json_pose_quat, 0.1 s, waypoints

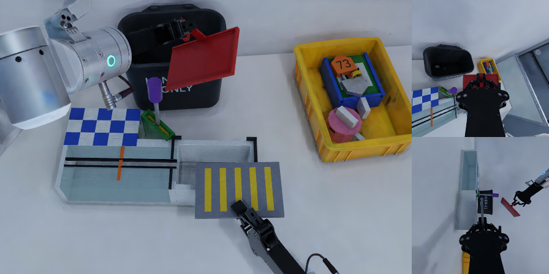R 452 -82 97, 85 53 -6, 4 5 100, 6. L 648 -3 290, 68 -56 -46, -24 -78 58, 8. Camera 203 -19 744, 51 -2 -86, -4 -100 0
{"right": {"position": [0.452, -0.082, 0.097], "rotation": [0.338, 0.348, 0.641, 0.595], "gripper": 0.006}, "left": {"position": [0.648, -0.003, 0.290], "rotation": [0.334, 0.856, 0.012, 0.395], "gripper": 0.008}}

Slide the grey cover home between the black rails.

{"right": {"position": [0.455, -0.102, 0.110], "rotation": [0.345, 0.344, 0.633, 0.602], "gripper": 0.000}, "left": {"position": [0.615, -0.020, 0.277], "rotation": [0.287, 0.868, -0.003, 0.405], "gripper": 0.000}}
